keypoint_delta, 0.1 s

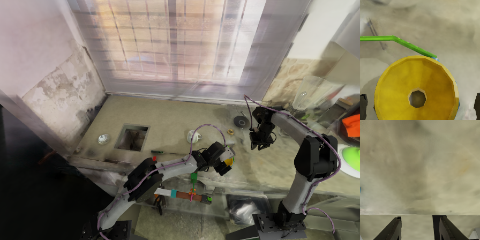R 408 747 425, -2 98 -18, 100 1 -9, 31. L 239 787 372, 70 65 30, 40 -1 -92, 87. Camera 875, 0 77 64, 100 0 0

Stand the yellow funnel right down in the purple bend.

R500500500505500499496500500 L502502506503500496498500504
